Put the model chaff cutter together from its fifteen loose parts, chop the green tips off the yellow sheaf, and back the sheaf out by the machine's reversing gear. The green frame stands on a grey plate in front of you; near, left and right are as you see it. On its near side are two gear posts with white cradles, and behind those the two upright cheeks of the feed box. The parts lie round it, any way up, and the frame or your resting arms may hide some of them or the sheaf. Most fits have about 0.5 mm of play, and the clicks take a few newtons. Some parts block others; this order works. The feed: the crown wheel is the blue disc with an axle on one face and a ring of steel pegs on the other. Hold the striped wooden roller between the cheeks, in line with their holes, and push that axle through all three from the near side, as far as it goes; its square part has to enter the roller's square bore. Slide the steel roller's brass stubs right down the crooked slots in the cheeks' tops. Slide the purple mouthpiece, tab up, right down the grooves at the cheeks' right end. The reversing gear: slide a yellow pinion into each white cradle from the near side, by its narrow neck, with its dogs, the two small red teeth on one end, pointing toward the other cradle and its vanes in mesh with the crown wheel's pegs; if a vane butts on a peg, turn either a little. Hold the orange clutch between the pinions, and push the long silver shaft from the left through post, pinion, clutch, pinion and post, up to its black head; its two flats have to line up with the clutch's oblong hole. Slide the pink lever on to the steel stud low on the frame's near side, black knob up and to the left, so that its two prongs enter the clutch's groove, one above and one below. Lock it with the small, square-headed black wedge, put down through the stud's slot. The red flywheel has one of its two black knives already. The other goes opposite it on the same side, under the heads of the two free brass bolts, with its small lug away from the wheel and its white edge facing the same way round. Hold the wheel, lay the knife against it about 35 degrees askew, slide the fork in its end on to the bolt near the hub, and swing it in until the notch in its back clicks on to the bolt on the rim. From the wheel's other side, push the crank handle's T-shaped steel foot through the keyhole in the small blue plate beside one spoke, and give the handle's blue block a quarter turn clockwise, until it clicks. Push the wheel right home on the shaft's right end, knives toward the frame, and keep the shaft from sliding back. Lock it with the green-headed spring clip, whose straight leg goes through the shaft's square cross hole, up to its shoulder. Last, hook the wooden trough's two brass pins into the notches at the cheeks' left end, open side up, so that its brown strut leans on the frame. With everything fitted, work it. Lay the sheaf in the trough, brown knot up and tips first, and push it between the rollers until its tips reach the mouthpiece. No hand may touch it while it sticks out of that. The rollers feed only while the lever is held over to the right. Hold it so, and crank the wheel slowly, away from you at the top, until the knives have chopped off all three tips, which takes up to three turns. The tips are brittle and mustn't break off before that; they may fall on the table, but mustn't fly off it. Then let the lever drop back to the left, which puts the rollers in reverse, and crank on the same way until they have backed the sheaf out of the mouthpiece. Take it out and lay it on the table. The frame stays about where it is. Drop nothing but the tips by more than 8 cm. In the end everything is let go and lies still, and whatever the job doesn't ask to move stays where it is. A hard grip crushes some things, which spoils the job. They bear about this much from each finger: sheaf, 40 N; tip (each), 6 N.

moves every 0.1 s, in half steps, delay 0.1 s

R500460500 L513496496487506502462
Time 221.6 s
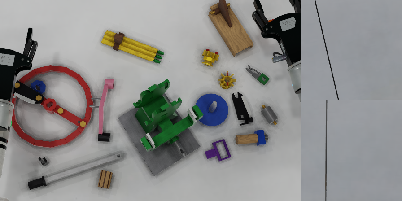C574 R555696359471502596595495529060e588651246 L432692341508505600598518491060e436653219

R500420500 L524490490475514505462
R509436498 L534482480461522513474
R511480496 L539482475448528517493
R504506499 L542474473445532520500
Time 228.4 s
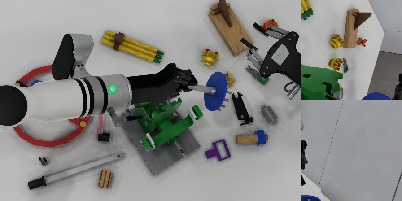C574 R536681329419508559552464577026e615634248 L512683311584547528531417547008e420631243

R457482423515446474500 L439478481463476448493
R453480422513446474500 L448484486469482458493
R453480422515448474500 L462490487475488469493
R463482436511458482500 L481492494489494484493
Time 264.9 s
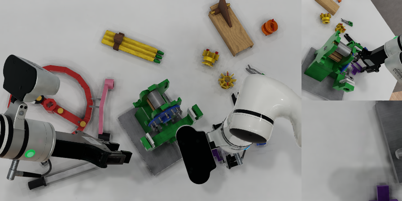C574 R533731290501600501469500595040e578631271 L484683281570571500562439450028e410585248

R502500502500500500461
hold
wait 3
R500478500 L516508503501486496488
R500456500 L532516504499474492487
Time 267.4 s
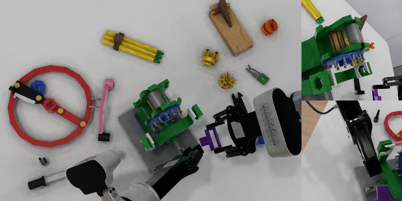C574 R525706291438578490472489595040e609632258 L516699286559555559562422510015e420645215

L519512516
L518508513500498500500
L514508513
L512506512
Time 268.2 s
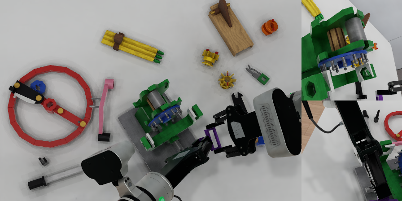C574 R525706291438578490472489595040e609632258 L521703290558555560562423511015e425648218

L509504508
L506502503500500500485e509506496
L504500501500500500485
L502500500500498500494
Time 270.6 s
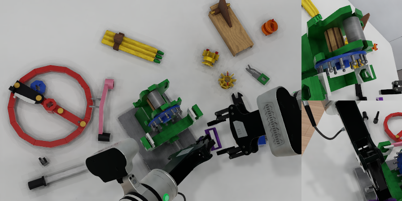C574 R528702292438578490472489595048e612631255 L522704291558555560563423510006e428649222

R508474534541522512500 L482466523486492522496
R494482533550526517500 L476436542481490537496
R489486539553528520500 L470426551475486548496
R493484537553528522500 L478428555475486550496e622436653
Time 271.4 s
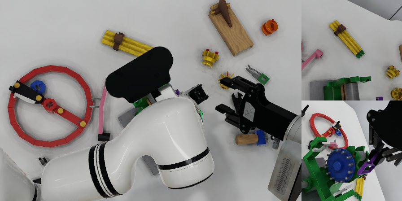C574 R528693311432539562516425565048e618641225 L507691309496593536586485548006e459627261

R532486538526516505500 L494494521490492519496
R523480539530514505500e489508514 L486504522485492524496e571442513
R511490520517508505500 L492500519491494517496e549454509
R501496504506502501500 L502494511
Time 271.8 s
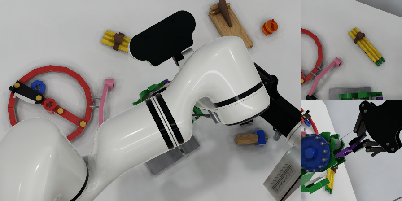C574 R534690318438526574524417550048e620639229 L504691313482594528585500553006e471618265

hold
hold
hold
hold
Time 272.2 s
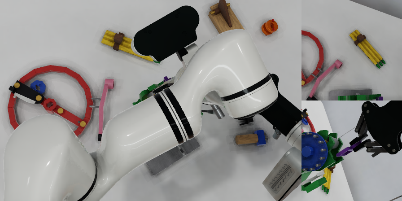C574 R533690318438526574524416549048e619639229 L505691313481594528585501553006e473616265

L502504500
L502508498498502498496
L500508498
L498508500
L498508502
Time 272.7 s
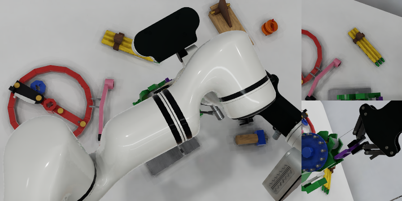C574 R533690317438526574524416549048e619640229 L505692313483594528585500552006e473616265

L498508500e499490504
L498504500e499488504
hold
hold
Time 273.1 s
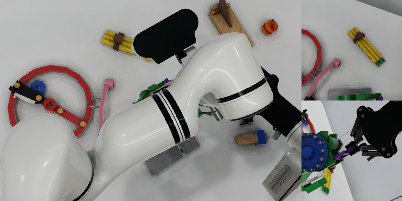C574 R533690317438526574524416549048e619640229 L505693313483594528585500552006e472616266

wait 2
L500508500
L500516500
L500518500
L500518500
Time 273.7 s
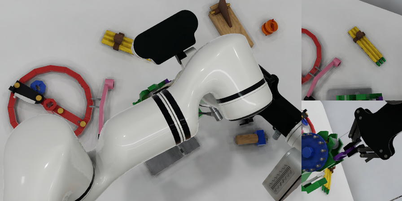C574 R533690317438526574524416549048e619640229 L505695313483594528585500553006e473616266

L500514500
L500512500e502492502
L500514500e501490504
L500510500
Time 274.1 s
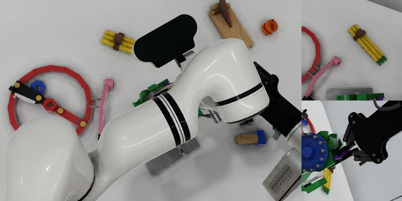C574 R533690317438526574524416549048e619640229 L505698313483594528585500553006e473616265

L500508500
L500504500
hold
hold
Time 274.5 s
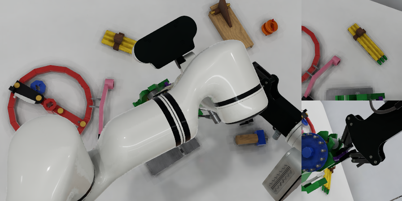C574 R533690317438526574524416549048e619640229 L505698313483594528585500553006e473616266

hold
L500502500500500500514
L500502500500500500509
L500502500500498500506
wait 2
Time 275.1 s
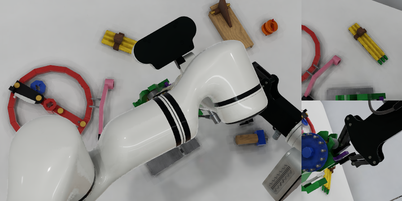C574 R533690317438526574524416549048e619639229 L505699313482594528585500553014e473616266

hold
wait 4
R501506506500494488461 L503480494
R500514512500490476461 L506462489
R500518522501484462473 L505428493
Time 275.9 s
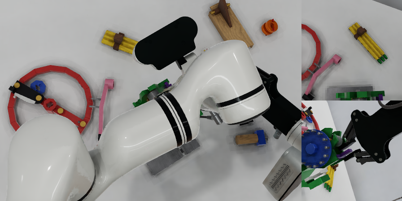C574 R534692319438531572514414549016e617641228 L506695311483595527585500553014e473613266

R498526522501478451492 L503404496
R495532517497478449500 L499382504
R491538517498478447500 L499372504
R489528524502476447500 L499420506
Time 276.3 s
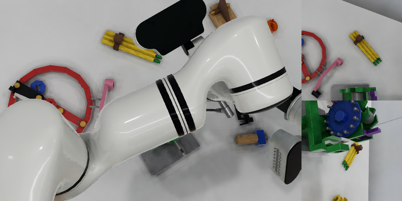C574 R535698324444555562472417548007e609648228 L506674310483595527585500553014e472605268

R493520529504474446500 L499474506
R496522532504474444500
R498522534504474444500
R498522534504476444500
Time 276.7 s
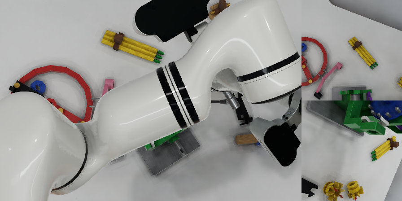C574 R535704329459573554434435538007e603646244 L506670311483594528585500553014e473601269

R499522536505476442500
R495516528502480454500
R494508523502486466500
R497504514503492484500
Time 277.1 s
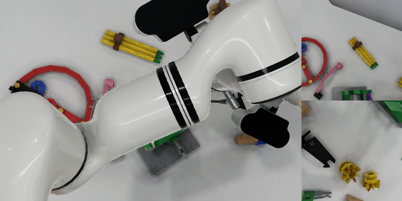C574 R535709335479583551412461526007e595641257 L506670311483594528585500553014e473601269

R497500506
hold
Re503492507
Re503492507
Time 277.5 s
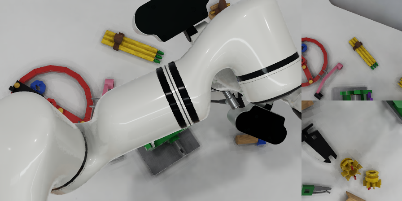C574 R534709335479583551411462525007e594640260 L506670311482594528585500553014e473601269

R503496505
hold
hold
hold
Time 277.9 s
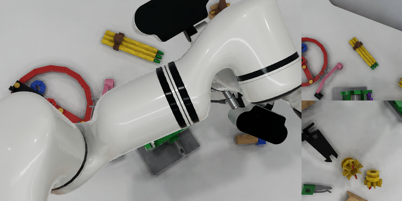C574 R535709335479583552411463525007e594640260 L506670311482594528585500553014e473601269

hold
hold
R491520504
R484540509
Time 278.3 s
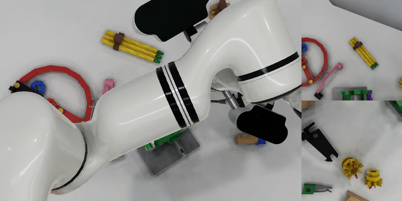C574 R534710336479583552411462524007e593640260 L506670311482594528585500553014e473601269

R482550509
R482544509
R486536508
R491522504
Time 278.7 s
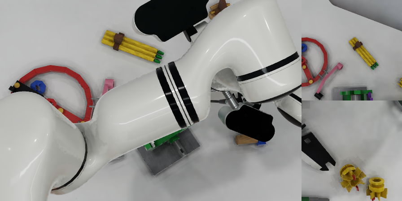C574 R531718338479583552411462525007e589642260 L506670311482594528585500553014e473601269

R495518505
R495518507
R495518505
R495514505
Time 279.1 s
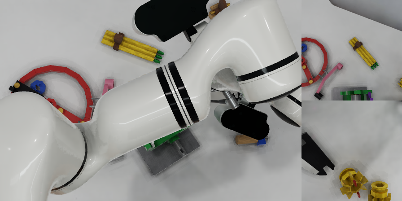C574 R531721340479583552411462525007e586642261 L506670311482594528585500553014e473601269

R495512503
R497512506
R495514505e490490512
R497512506e492490513
